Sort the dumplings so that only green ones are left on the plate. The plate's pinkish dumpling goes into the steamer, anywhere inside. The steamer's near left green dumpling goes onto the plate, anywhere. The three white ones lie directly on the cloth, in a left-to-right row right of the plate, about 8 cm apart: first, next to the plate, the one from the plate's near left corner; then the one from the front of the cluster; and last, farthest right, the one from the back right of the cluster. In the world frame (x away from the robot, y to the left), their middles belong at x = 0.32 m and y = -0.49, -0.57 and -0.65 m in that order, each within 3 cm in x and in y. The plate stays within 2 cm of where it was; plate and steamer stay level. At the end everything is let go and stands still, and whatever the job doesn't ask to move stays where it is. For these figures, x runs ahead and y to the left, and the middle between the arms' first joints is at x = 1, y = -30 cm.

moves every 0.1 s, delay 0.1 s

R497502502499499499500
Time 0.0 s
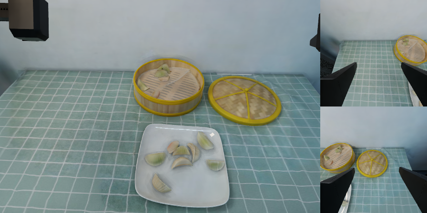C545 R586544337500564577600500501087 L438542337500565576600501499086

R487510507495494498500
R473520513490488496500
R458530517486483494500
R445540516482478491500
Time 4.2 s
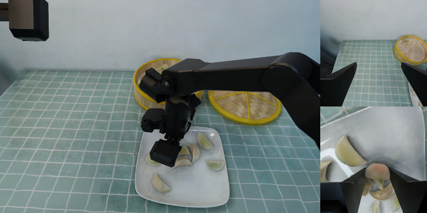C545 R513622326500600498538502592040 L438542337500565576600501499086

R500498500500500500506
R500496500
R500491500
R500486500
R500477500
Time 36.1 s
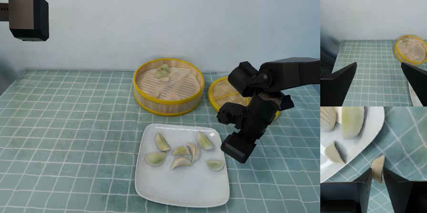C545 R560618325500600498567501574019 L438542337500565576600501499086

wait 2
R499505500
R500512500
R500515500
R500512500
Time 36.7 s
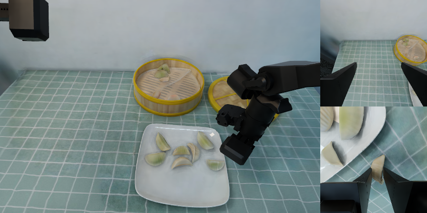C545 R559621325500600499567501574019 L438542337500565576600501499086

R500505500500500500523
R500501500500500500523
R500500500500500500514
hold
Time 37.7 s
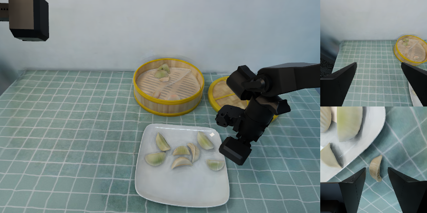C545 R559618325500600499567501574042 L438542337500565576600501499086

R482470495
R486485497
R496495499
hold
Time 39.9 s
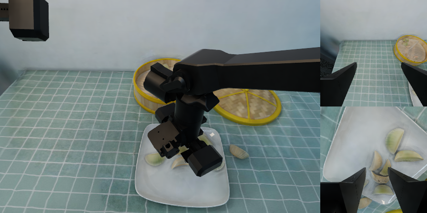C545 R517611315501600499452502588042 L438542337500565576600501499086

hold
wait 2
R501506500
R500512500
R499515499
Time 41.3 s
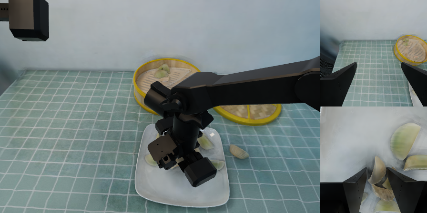C545 R517622314501600499454502589036 L438542337500565576600501499086

R499500500500500500490
R500500500500500500490
R500500501500500500490
R500500500500500500495
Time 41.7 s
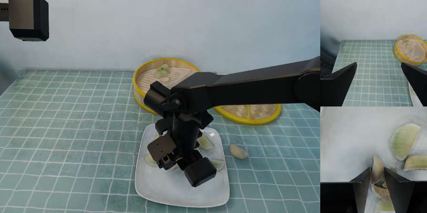C545 R517622314501600499454502589024 L438542337500565576600501499086

R499500499500500500490
R500500500500500500495
R500500500500500500495
R500498500500500500495
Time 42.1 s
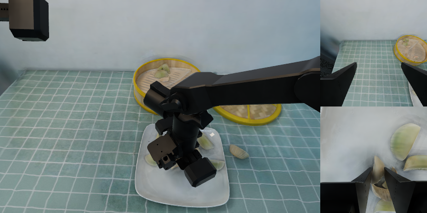C545 R517622314502600499454502589022 L438542337500565576600501499086

R500496500500500500505
R500490501
R500486501
R500478500
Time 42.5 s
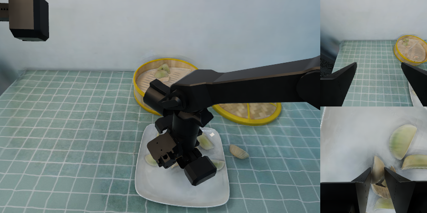C545 R517620314501600499454502589022 L438542337500565576600501499086

R500473500
R509471501
R518473503
R514485503
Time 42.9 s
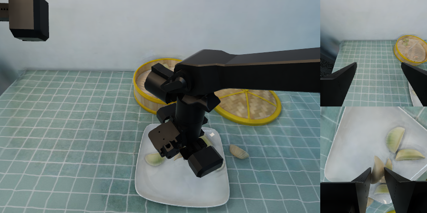C545 R519609315502600499454502589022 L438542337500565576600501499086

R504495501
R499500499
hold
hold
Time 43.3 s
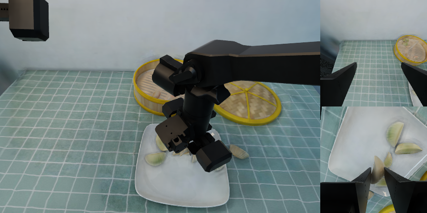C545 R521607315502600499454502589022 L438542337500565576600501499086

hold
R504501502500503500500
R514503509500511501500
R529506516500523501500
R543508522500533500500
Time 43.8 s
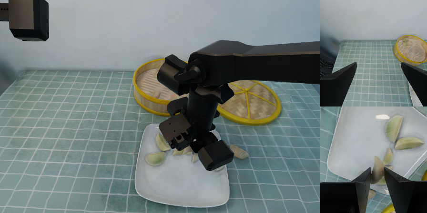C545 R525608317501600499463502593022 L438542337500565576600501499086

R554510523500540500500
R562512521500545501500
R567514516499548501500
R568513511499549501500
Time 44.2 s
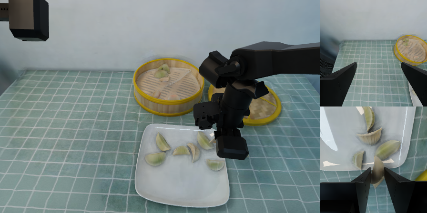C545 R547612326500600498519501598022 L438542337500565576600501499086

R565513505500548501500
R558511499500544500500
R548510496500537500500
R536507496500528501500
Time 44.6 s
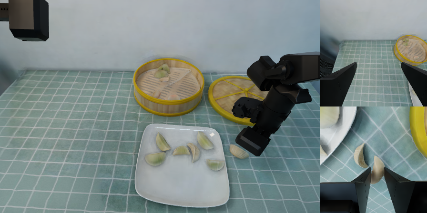C545 R572617327500600498575501567022 L438542337500565576600501499086

R522504497500517501500
R508501498500507500500
hold
hold
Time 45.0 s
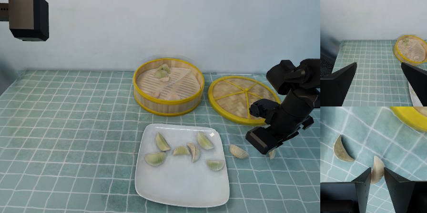C545 R579618326499600498587501550022 L438542337500565576600501499086

hold
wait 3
R500506500
R500512501
R500516500
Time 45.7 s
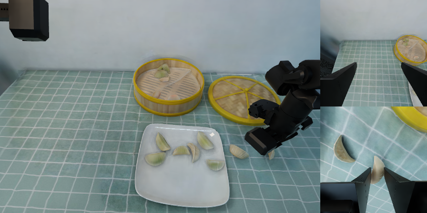C545 R579619326499600499587501550022 L438542337500565576600501499086

R500512500
R500505500500500500519
R500501500500500500519
R500500500500500500512
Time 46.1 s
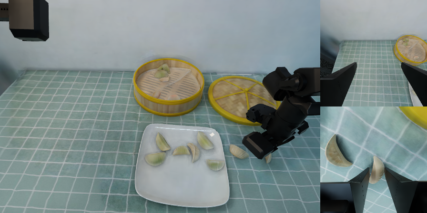C545 R579623326499600499587501550036 L438542337500565576600501499086

hold
hold
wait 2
R500481499
R500460499
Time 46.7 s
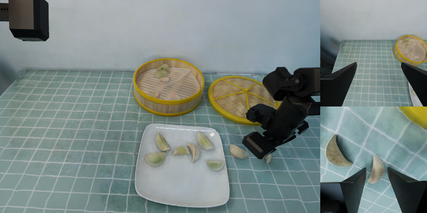C545 R579622327499600499587501550041 L438542337500565576600501499086

R491459499
R482470498
R486485499
R496494500
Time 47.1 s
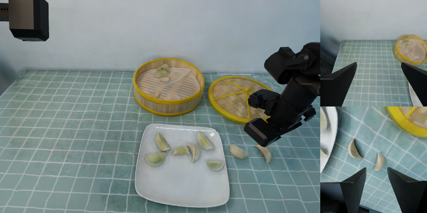C545 R575609326500600498587501550041 L438542337500565576600501499086

hold
hold
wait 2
R497500501
R488501502500502501500
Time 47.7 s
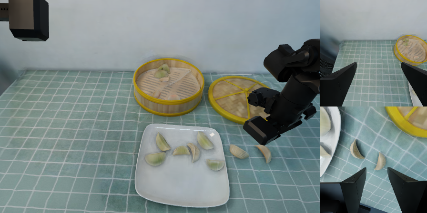C545 R575608326500600498587501549041 L438542337500565576600501499086

R477500504500504501500
R466501504500507501500
R457501504500508501500
R451501501500509500500
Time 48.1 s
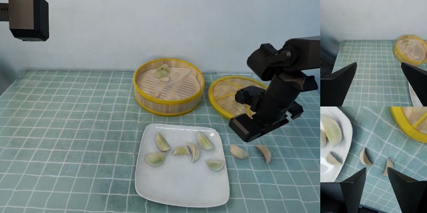C545 R565608328499600499590501544041 L438542337500565576600501499086

R447502498500510501500
R446503494500510501500
R448503491500510501500
R452503489500509500500
